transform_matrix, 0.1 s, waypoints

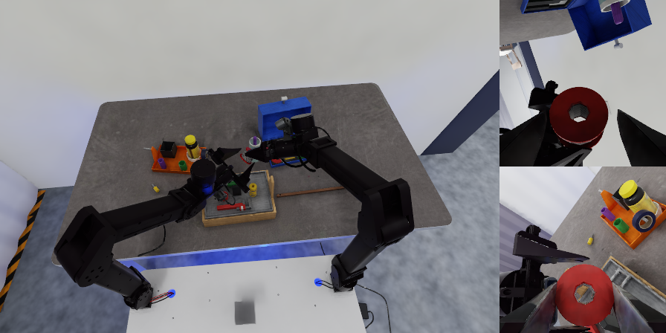R 352 -54 224, 17 92 -35, 60 -38 -70, 46. L 344 -35 218, 68 -71 -18, 73 63 28, 61. Camera -127 -16 881, 55 -4 -83, -8 -100 -1
right matrix: 0.783 0.599 0.170 0.352 0.091 -0.380 0.920 -0.054 0.616 -0.705 -0.352 0.224; gripper: 0.046
left matrix: 0.081 0.726 0.683 0.344 0.322 0.629 -0.707 -0.035 -0.943 0.277 -0.182 0.218; gripper: 0.061

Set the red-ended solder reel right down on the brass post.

right matrix: 0.781 0.600 0.172 0.350 0.094 -0.386 0.918 -0.075 0.618 -0.701 -0.358 0.230; gripper: 0.000
left matrix: 0.080 0.725 0.684 0.320 0.318 0.632 -0.706 -0.010 -0.945 0.275 -0.180 0.222
